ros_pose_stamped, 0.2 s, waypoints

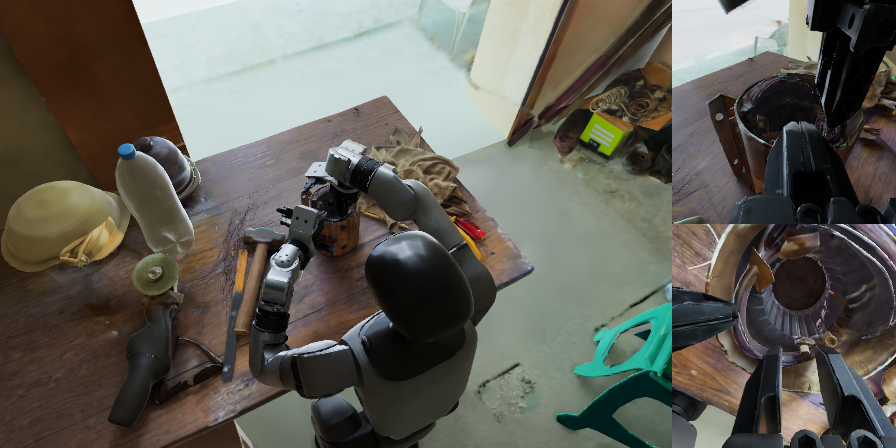R 346 -63 138, 3 5 -100, 63 -78 -2, 21. L 343 -10 151, 61 -76 -20, -78 -62 -1, 0. Camera -216 217 973, 52 -24 -82, -42 -91 0
right_pose: {position: {x: 0.3455, y: -0.0633, z: 0.1382}, orientation: {x: -0.942, y: -0.334, z: -0.022, w: 0.019}}
right_gripper: {position: 0.0208}
left_pose: {position: {x: 0.3431, y: -0.0097, z: 0.1510}, orientation: {x: 0.696, y: -0.338, z: 0.572, w: 0.271}}
left_gripper: {position: 0.0000}

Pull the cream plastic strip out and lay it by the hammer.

right_pose: {position: {x: 0.3467, y: -0.0684, z: 0.1322}, orientation: {x: -0.943, y: -0.331, z: -0.020, w: 0.011}}
right_gripper: {position: 0.0198}
left_pose: {position: {x: 0.3405, y: -0.0108, z: 0.1357}, orientation: {x: 0.707, y: -0.338, z: 0.559, w: 0.271}}
